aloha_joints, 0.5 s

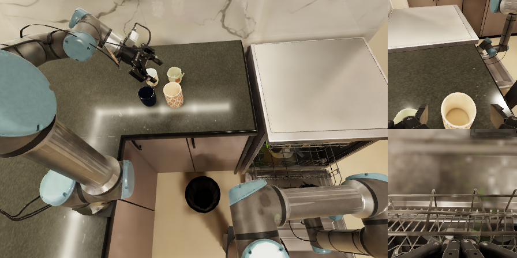R joints 14 13 84 -190 -54 -85, 465 -624 340, 56 20 -80, -35 94 0, 1. L joints -73 -93 -117 -76 48 -67, 502 205 1045, 11 -69 -72, -99 -16 0, 88. Camera 33 -155 1662, 40 21 -89, 33 -94 -7
[-1.280, -1.624, -2.035, -1.333, 0.838, -1.161, 1.00, 0.250, 0.221, 1.463, -3.310, -0.939, -1.481, 0.01]

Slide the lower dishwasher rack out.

[-1.280, -1.624, -2.035, -1.333, 0.838, -1.161, 1.00, 0.167, 0.212, 1.508, -3.287, -0.939, -1.581, 0.00]
